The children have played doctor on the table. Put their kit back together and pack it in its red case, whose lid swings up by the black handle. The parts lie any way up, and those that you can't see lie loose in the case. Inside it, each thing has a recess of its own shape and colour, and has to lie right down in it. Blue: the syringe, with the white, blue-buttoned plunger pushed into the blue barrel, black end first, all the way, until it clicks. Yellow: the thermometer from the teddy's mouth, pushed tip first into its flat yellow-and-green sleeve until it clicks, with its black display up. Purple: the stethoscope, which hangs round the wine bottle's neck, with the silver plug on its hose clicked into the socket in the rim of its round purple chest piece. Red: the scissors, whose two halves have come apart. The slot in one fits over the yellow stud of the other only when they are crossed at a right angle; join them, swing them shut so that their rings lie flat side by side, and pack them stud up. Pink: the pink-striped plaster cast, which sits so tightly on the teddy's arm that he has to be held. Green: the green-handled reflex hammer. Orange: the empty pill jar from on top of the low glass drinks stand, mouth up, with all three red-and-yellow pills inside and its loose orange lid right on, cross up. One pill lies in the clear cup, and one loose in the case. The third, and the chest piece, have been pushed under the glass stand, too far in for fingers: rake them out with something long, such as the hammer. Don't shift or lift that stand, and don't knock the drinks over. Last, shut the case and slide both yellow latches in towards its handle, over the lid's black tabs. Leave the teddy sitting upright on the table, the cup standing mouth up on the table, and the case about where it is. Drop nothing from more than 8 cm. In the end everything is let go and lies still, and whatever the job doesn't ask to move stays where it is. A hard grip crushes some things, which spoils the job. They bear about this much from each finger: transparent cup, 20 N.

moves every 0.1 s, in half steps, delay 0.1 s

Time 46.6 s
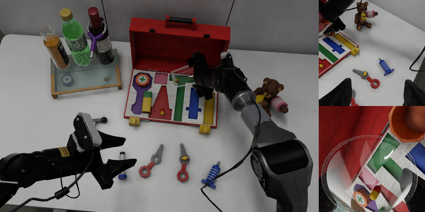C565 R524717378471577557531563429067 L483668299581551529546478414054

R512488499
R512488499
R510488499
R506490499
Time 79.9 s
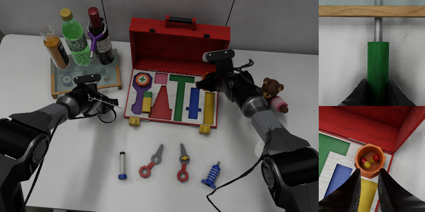C565 R540716373487581557598501521018 L449737355496596528599499517020

L532504495
L532504495
L522506494
L511506493
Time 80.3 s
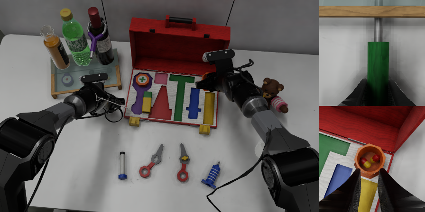C565 R540716373487581557598501521018 L454737356496596528599499516020

L506506481
L506506471
L505508463
L504506457
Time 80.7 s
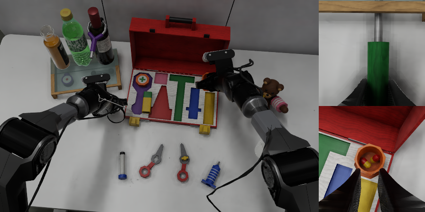C565 R540716373487581557598501521018 L456737355496596527599499517020

L506504453
L510502451
L510502449
L510502449
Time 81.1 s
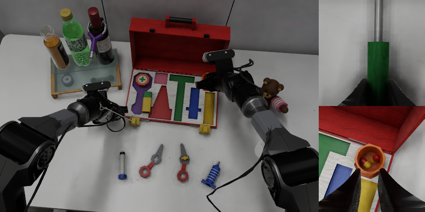C565 R540716373487581557598501521018 L456738348495596526598500517020

L510502449
L509504447
L509504447
L508504451
